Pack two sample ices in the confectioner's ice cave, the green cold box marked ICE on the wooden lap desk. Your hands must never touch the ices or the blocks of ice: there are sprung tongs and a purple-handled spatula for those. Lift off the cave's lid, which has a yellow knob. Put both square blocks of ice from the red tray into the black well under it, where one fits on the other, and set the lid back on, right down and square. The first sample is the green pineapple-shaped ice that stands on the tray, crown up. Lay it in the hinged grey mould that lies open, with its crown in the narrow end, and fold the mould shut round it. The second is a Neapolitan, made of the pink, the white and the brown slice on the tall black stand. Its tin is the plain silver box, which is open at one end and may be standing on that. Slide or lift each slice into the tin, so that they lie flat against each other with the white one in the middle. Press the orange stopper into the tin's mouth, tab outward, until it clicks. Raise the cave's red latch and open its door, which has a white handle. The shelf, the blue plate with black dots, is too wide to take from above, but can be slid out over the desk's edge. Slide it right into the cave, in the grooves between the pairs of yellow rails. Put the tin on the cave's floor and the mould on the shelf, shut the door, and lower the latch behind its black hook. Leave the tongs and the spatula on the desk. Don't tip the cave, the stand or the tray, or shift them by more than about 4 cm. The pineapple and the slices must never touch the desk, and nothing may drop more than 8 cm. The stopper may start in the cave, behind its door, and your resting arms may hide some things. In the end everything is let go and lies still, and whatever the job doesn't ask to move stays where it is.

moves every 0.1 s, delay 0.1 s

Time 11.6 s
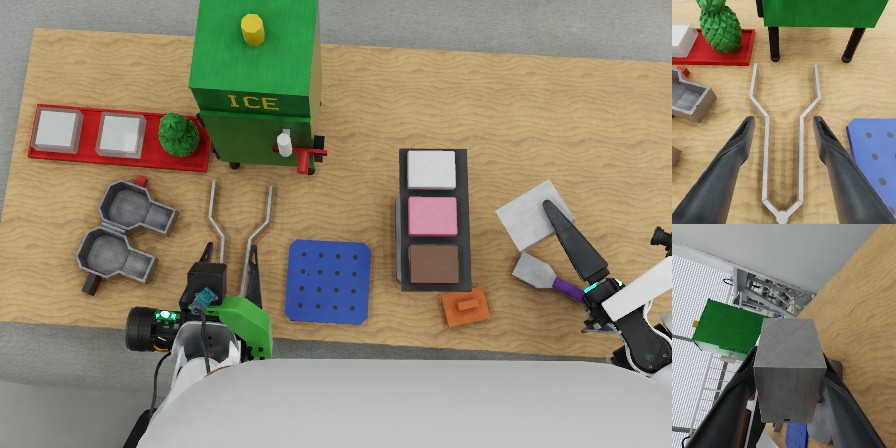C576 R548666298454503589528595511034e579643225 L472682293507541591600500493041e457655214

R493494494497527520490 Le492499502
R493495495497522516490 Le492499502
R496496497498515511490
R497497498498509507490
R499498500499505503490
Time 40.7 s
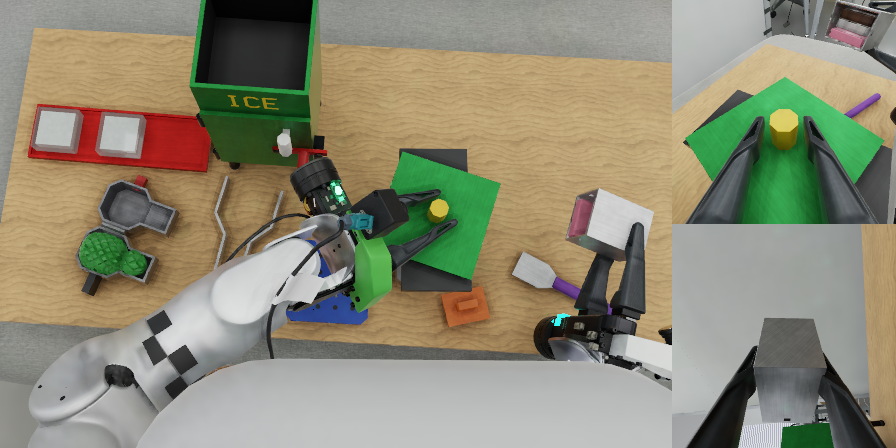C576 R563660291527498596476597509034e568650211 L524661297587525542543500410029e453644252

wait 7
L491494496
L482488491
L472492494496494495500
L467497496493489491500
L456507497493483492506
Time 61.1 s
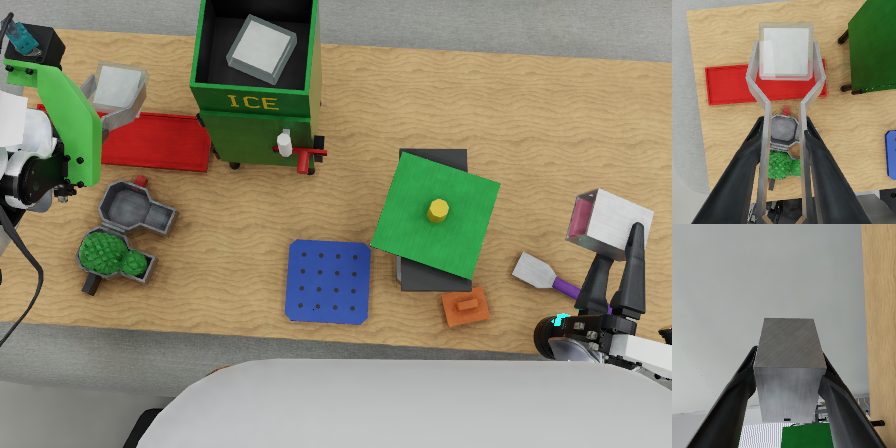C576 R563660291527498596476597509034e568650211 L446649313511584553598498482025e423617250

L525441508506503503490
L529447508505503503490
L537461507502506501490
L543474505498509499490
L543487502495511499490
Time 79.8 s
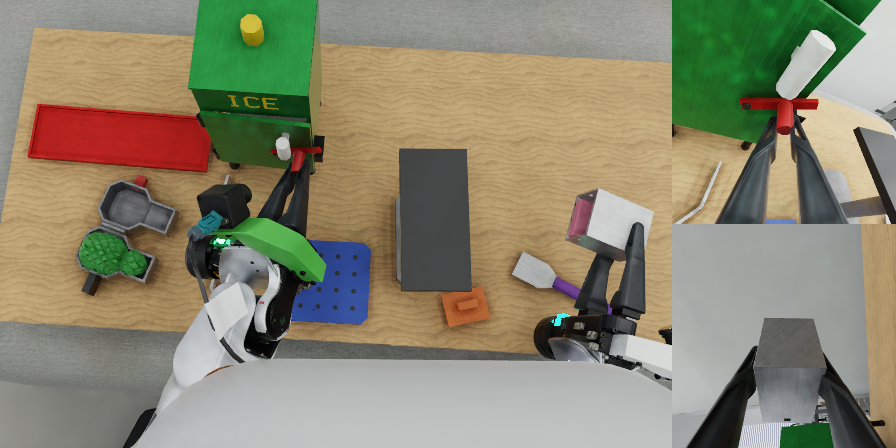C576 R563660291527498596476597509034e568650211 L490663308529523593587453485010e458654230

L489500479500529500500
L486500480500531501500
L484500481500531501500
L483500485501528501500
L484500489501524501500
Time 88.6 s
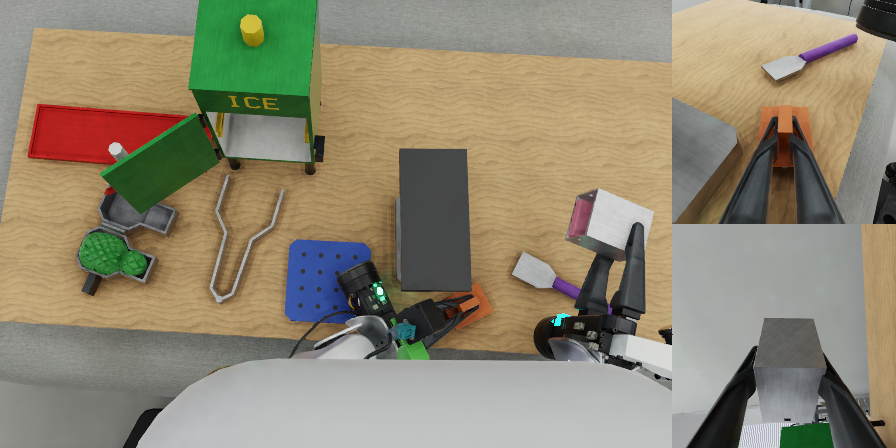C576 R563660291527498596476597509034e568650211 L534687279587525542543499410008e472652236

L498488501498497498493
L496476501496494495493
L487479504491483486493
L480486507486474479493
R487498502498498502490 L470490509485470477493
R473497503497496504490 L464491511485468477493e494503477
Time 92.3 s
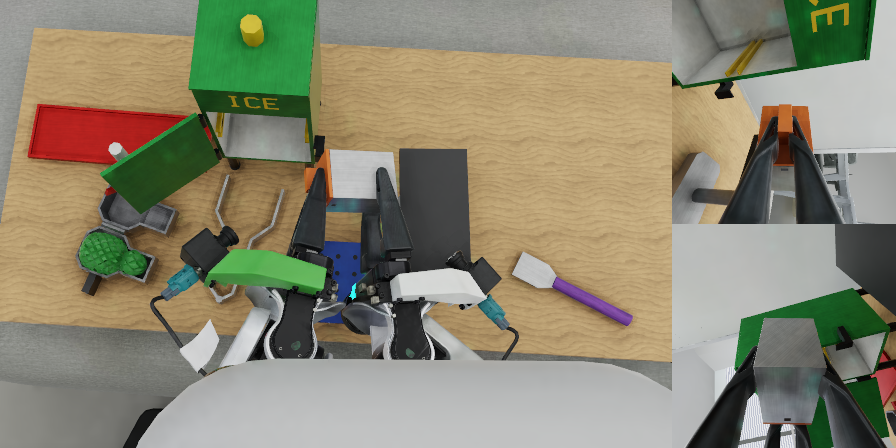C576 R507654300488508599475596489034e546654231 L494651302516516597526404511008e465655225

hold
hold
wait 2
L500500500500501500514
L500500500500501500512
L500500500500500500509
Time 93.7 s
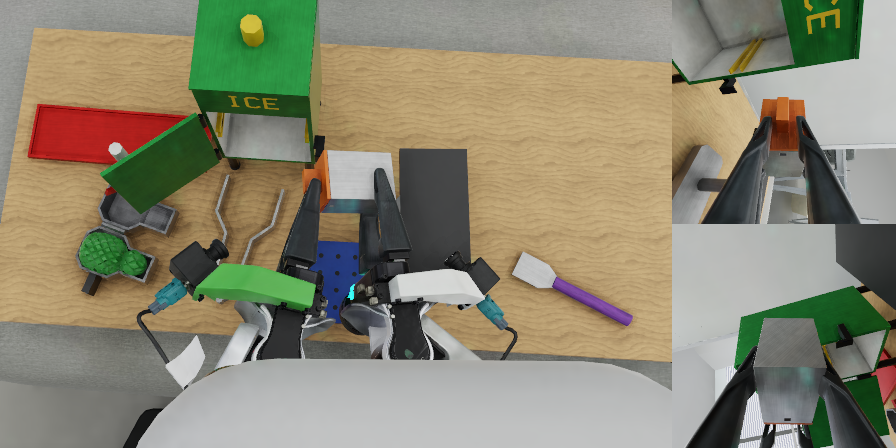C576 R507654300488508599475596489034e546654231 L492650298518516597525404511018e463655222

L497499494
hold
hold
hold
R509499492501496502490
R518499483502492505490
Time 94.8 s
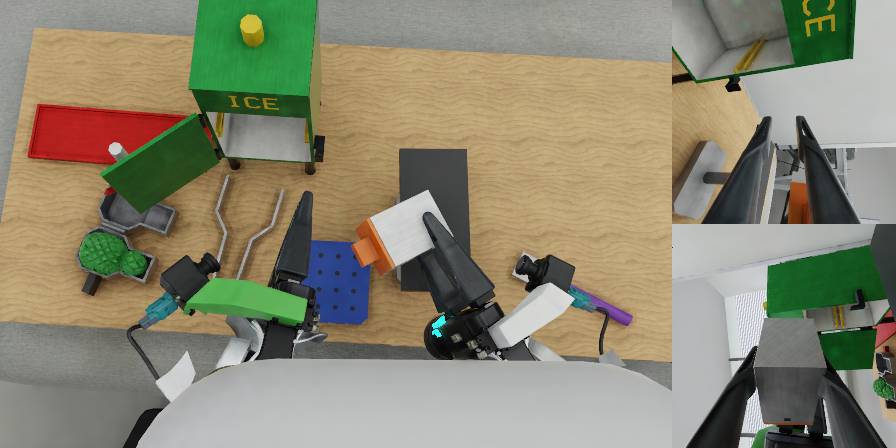C576 R517648289445487583478598501034e571648225 L491649295518516597526404511018e461655220

R512488487511480494490 Le493500504
R509492491507486495490
R506494494505491496490
R503497497503496499490 L506498493501507498500
L513496486502513497500
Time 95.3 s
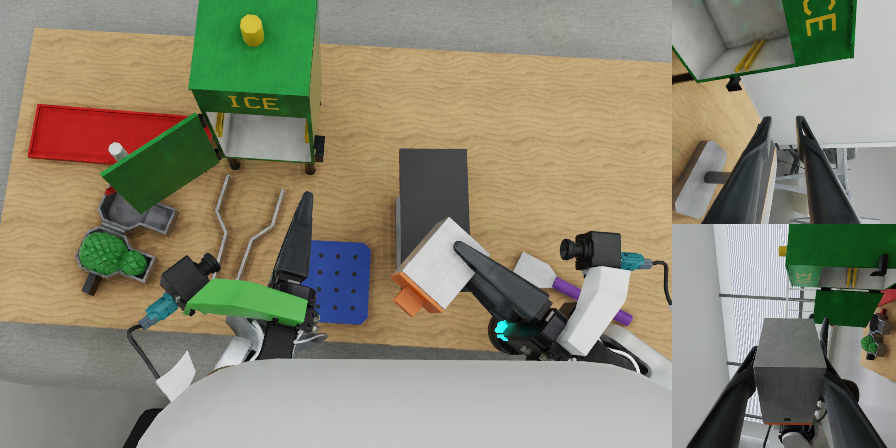C576 R522643284423482561486598511034e583639226 L492649295520516597525404510018e458655221

L521495474502523497500
L527493466502530496500
L526493464501531496500
L524493465501529496500
L520494471501524497500
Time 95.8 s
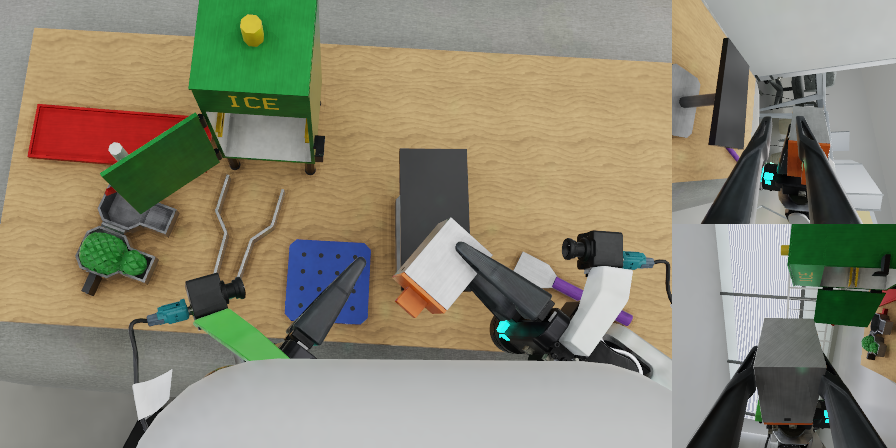C576 R522643284423482561486598511034e583639226 L503645280563509577519402496018e449653218

L516495476501520498500
L510495484501514498500
L506497490500509499500
L503498495500504499500
hold
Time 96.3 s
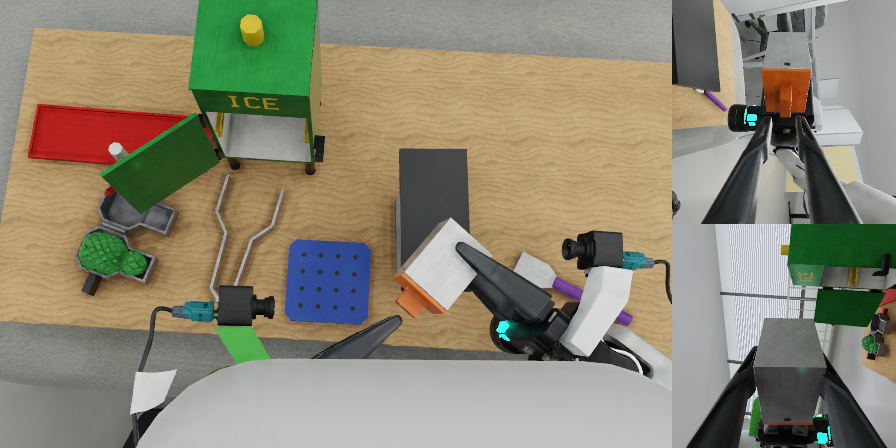C576 R522643284423482561486598511034e583639226 L509643270582506557514401491018e444652219

hold
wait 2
L506501505
L512502510501501501500
L512502510
L510501508
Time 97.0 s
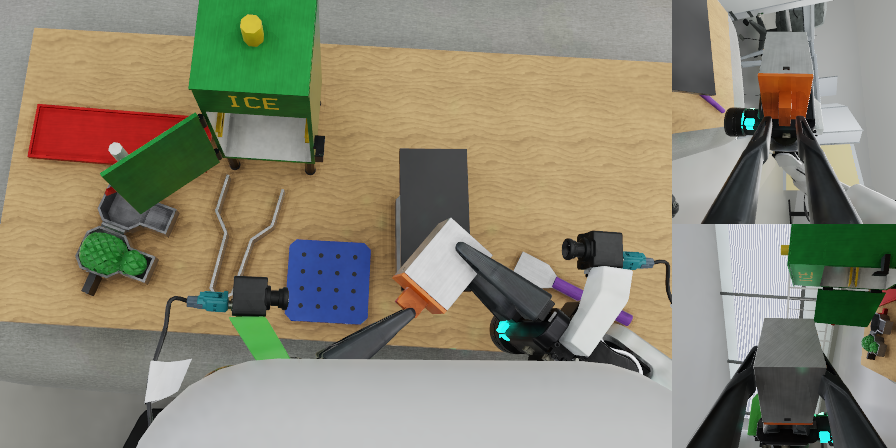C576 R522643284423482561486598511034e583639226 L512643272583506556514402490018e446653221

L506501504500500500481
L502500502500500500481
L500500501500500500493
L500500501500500500493
L500500501500500500493
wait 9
R499500500500500500514
R499500500500500500508
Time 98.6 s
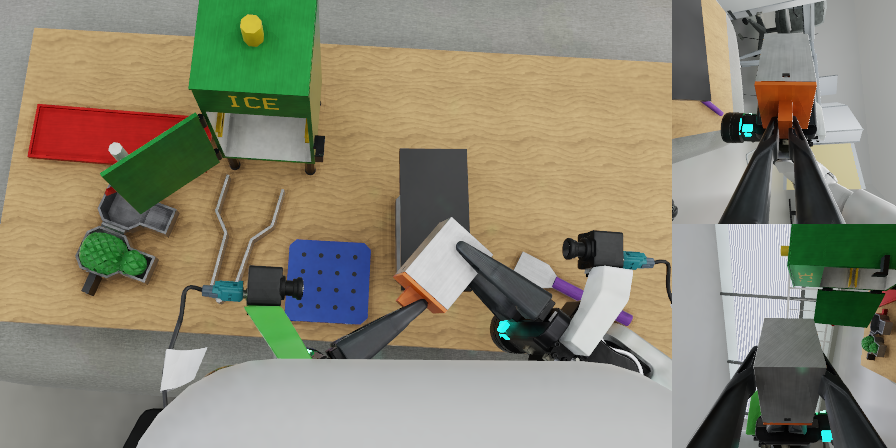C576 R522643284423482561486598511034e583639226 L514644273583506556514402490008e448653223

R500500499500499500507
hold
hold
hold
R508502496
R514503491
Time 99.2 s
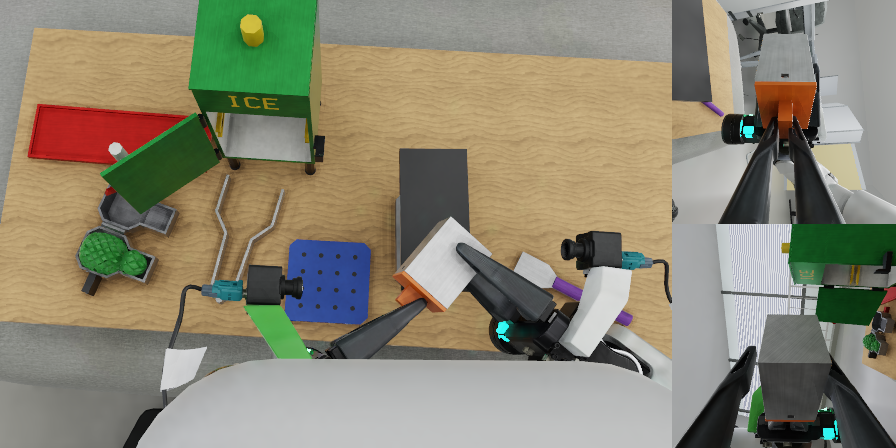C576 R523643283422481560485598511041e583639226 L514644274583506556514402490008e448653223

R517505487
R518505487
R514504490
R510503493
R505502496
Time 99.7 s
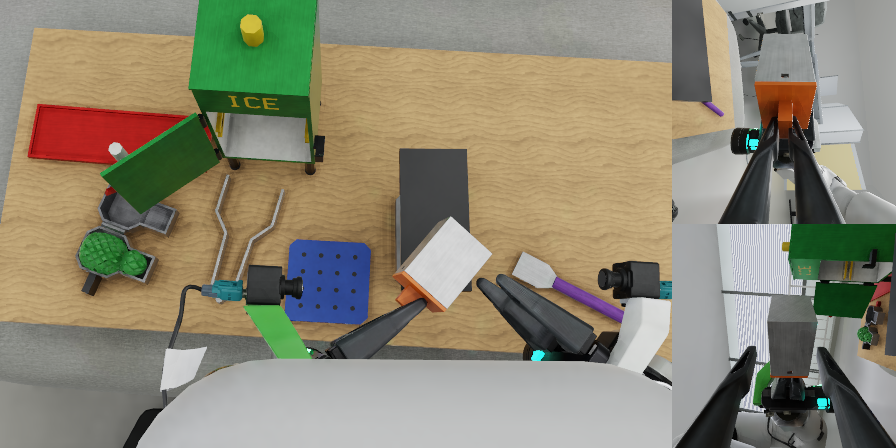C576 R530645277422481560485598511041e588633221 L514644274583506556514402490008e448653223

R502501499e499501495
Re499502496
hold
hold
hold
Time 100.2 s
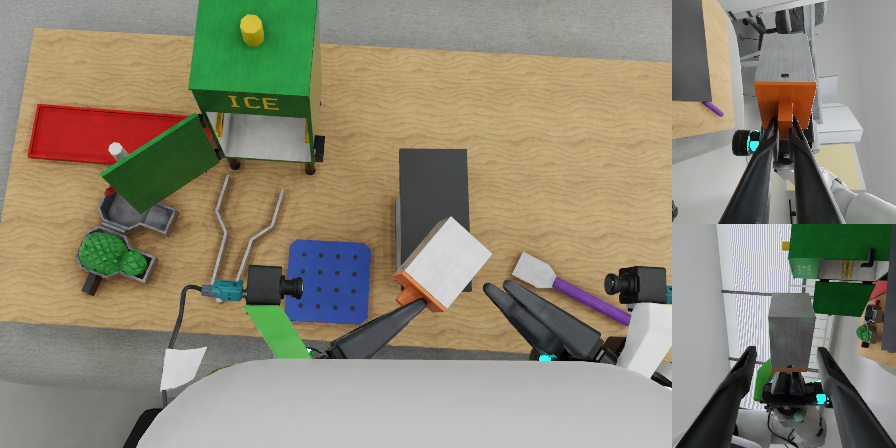C576 R531645277422482560485598511041e588633220 L514644274583506556514402490008e448653223

R508505503497509498500 L493506504502497507493
R517510506495516497500 L486512509504495514493
R527515508494524496500 L476519515506492524493
R534518510493530494500 L469524520509489532493
R531516507493527495500 L465525522512488534493
R526512505494523496500 L464528522513489535493
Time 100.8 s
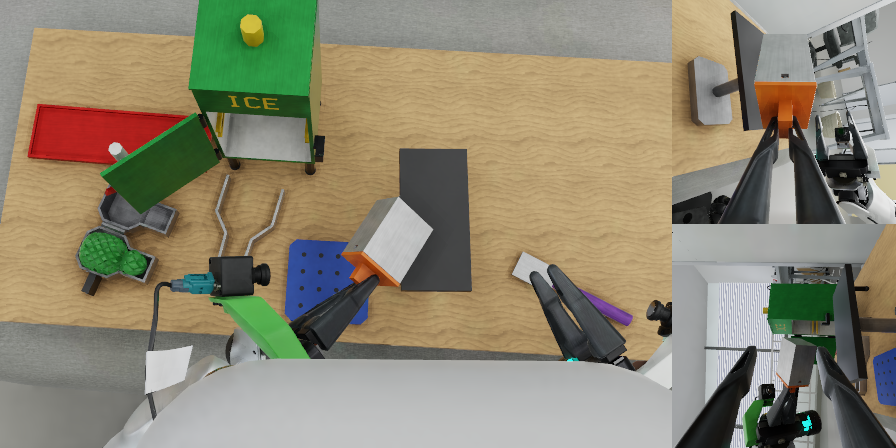C576 R544652280451494587495600505041e588632215 L503652281567528569553417483008e442651226

R518508504496516497500e495506489 L463528522515490535493
R511505502498510498500e495506492 L462527522517491534493e493496501
R505503500499505500500 L465525520516492532493e499500498
R502501500 L468525518514492530493
L475520515512494524493
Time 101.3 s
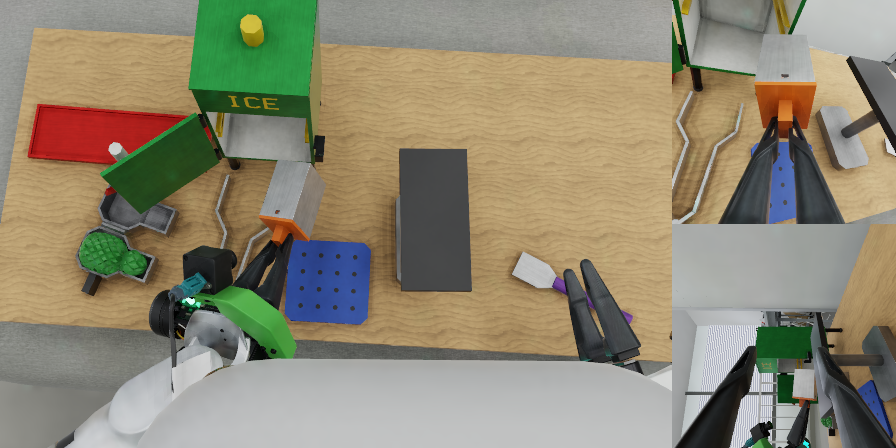C576 R550655281471500596499600500041e586634211 L485666292532534589593470478008e437648229

L480515514510495520493
L487510510507496514493e510506497
L492506507504497508493e511508493
L494505502501497503493
L497502500
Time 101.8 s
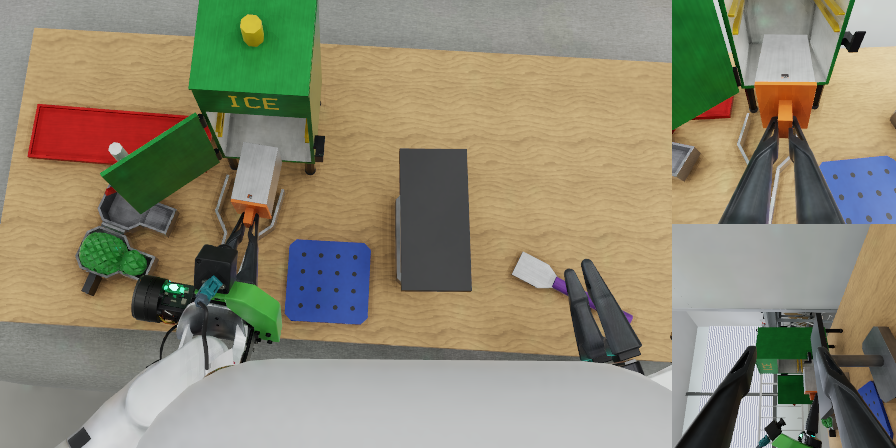C576 R551655281471500596499600500041e586634211 L478672298517526595598498482008e440649229

hold
hold
hold
L499501511
L501500522
L501498529
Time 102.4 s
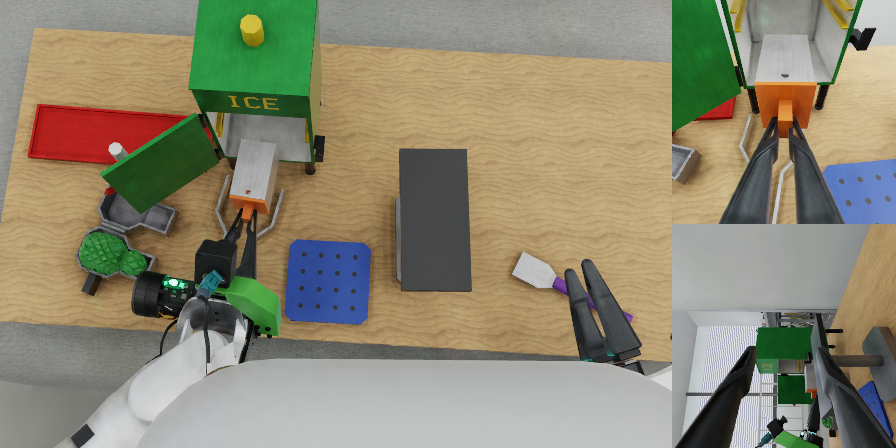C576 R551655281471500596499600500041e586634211 L478672301517527595599499483008e442650231

L501499529
L501499528e517502516
L501498526e518501515
L501500522
L501499521
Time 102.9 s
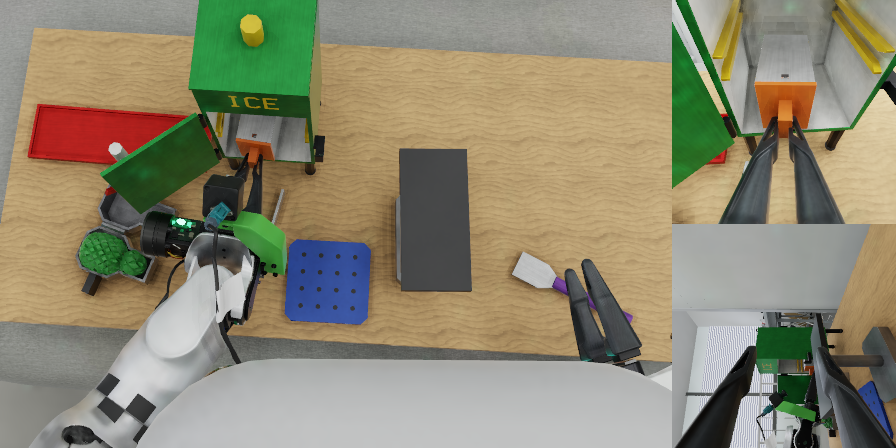C576 R551655281471500596499600500041e586634211 L479673314517527595599499483008e449650239

L500502513
L500505506
L500504502500500501514
L500500502501500501512
L500500501500500500508
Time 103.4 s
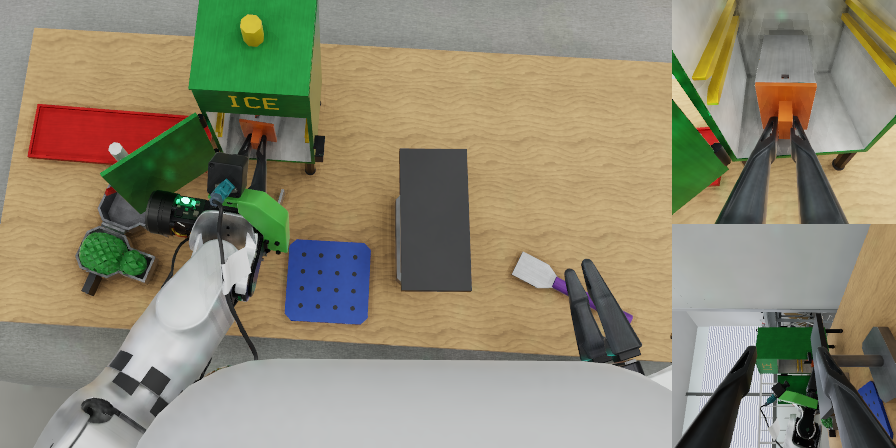C576 R551655281471500596499600500041e586634211 L479674319516526595599500483014e452649243

hold
hold
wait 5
L499500492
L498500483
L496501477
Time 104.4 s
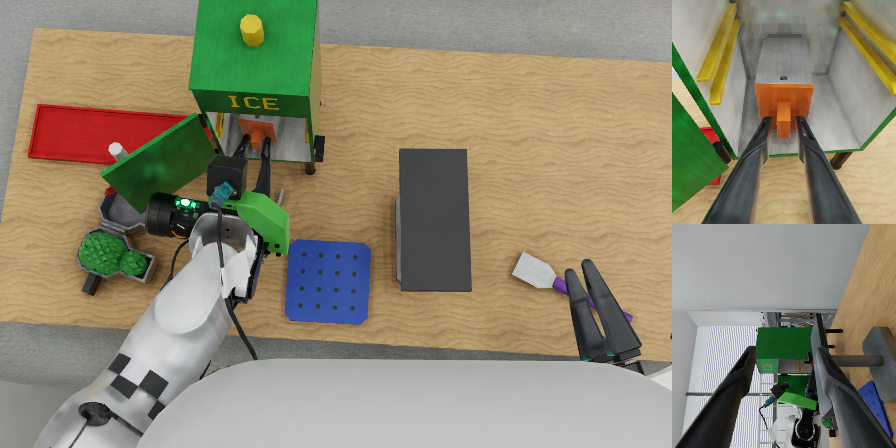C576 R551655281471500596499600500041e586634211 L479673317517525595599499483018e451649242

L496499475
L496499479
L497500484
L498500492
L499501497
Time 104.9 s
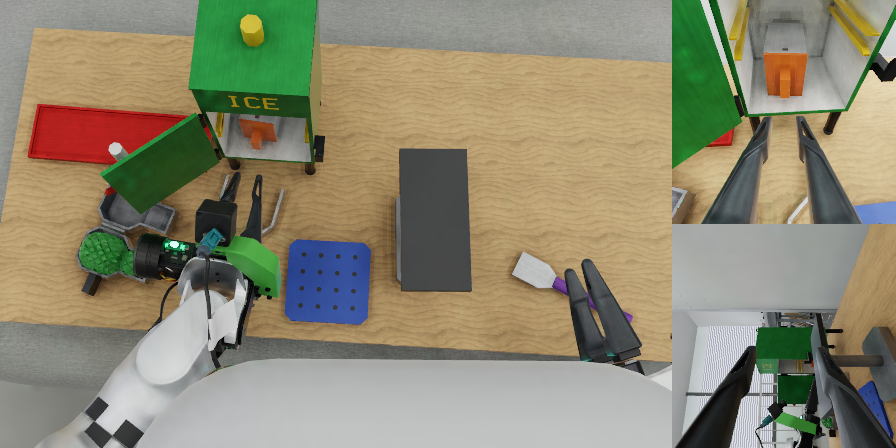C576 R551655281471500596499600500041e586634211 L477672308517526595599499483018e445651234

hold
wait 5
L506505499494505502500
L511509499488510503500
L518510499481516506491
L524514498476521509491
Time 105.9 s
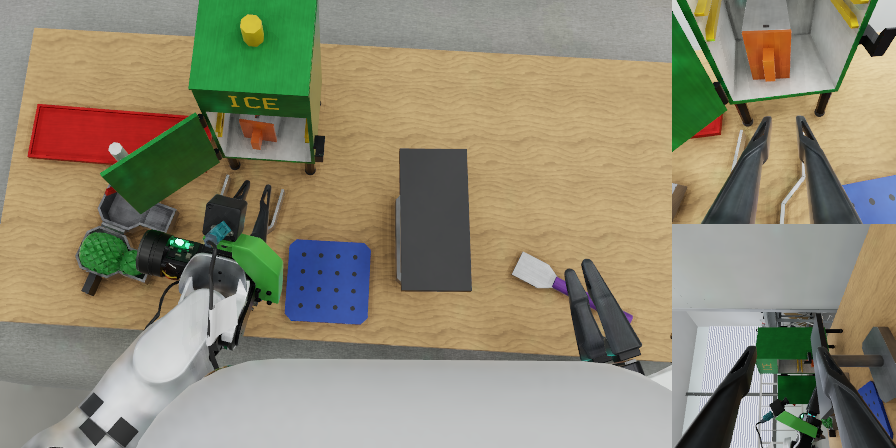C576 R551655281471500596499600500041e586634211 L480676306525540588596500473017e445649236

L525513497474523511492
L524513495473522514500
L523509494475520515493
L521507493476518514495
L516504494480514512500
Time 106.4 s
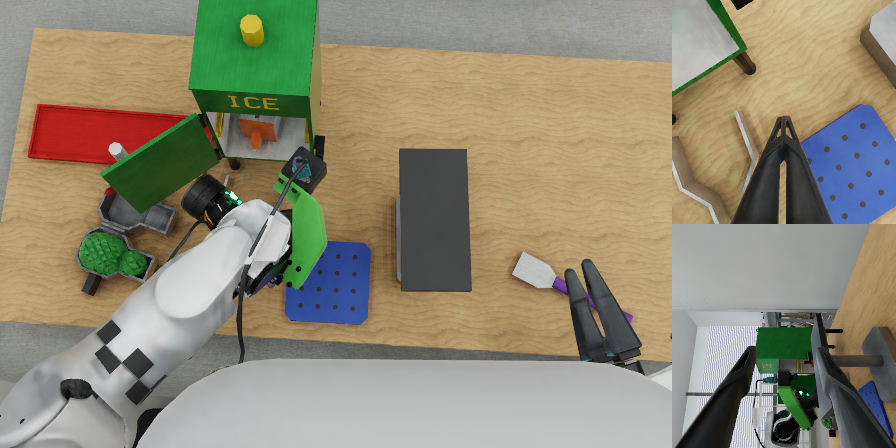C576 R551655281471500596499600500041e586634211 L493684302536583543578500437000e448644250

L513503495484511510500
L509502497489507507500
L507500498493504504500
L504499499496502502500
L502499501
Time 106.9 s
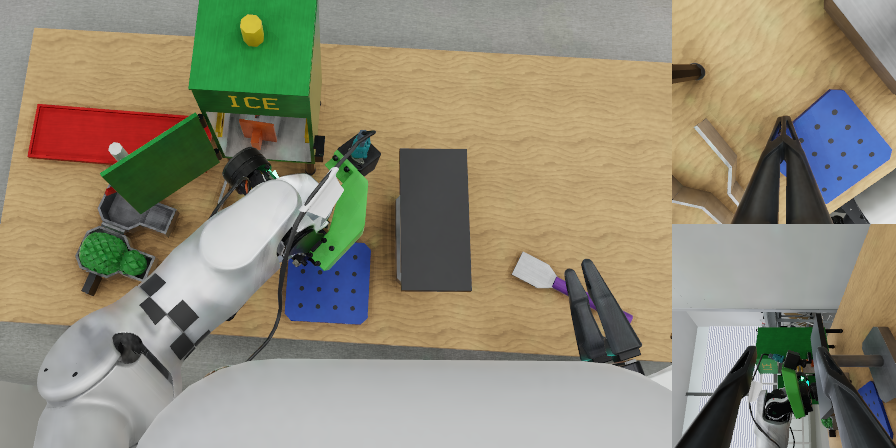C576 R551655281471500596499600500041e586634211 L497686299527595518568495427000e457640257

hold
hold
hold
L501506500
L500513500
L500513499
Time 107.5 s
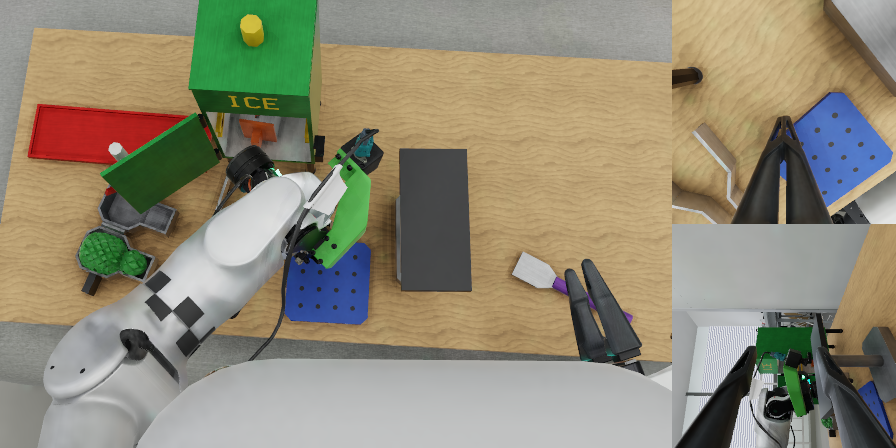C576 R551655281471500596499600500041e586634211 L498687300527595517568494427000e458639258

L500510498
L500508498
L500508498
L500505499
L500502499
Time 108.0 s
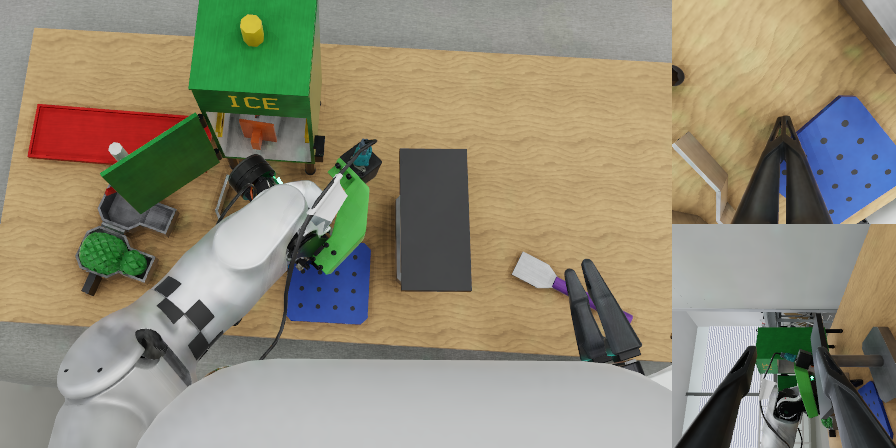C576 R551655281471500596499600500041e586634211 L498692299527595517568494427000e460640257

L500500495
L500500491
L499501485
L499501481
L498502477
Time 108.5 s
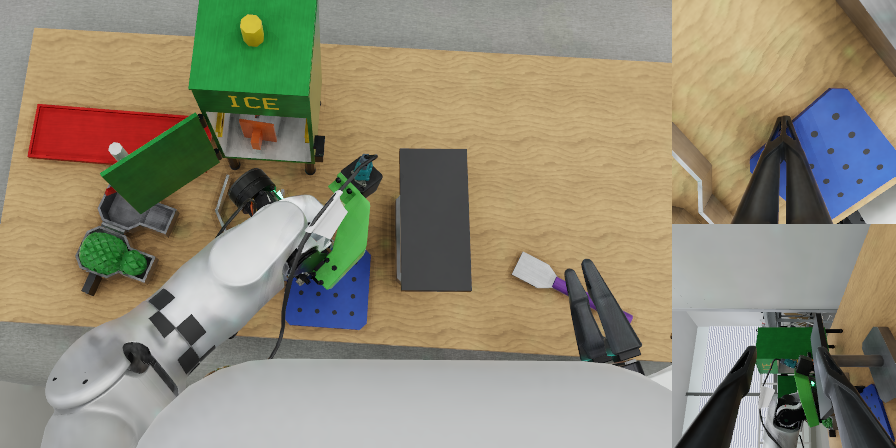C576 R551655281471500596499600500041e586634211 L498692295527595518568494427000e457642254

L498502475
L499501479
L499501483
L499501491
L499501497
